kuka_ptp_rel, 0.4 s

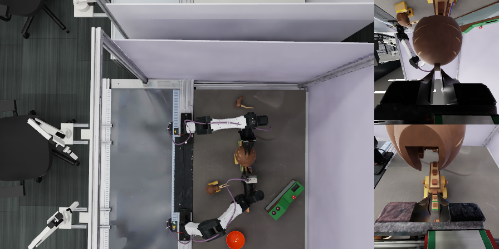R joints 32 117 77 10 -58 -28, 362 72 117, -7 96 -26, 100 7 1, 13. L joints 6 105 101 -89 57 -84, 345 181 270, 4 -84 -54, 100 5 0, 13. Camera 56 289 2009, -3 2 -100, 100 1 -3

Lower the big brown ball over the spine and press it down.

R: GRIP(0.0)
L: PTP_REL {A1 -0.09, A2 -0.39, A3 -2.51, A4 2.53, A5 -0.18, A6 -0.73}
L: GRIP(0.0)
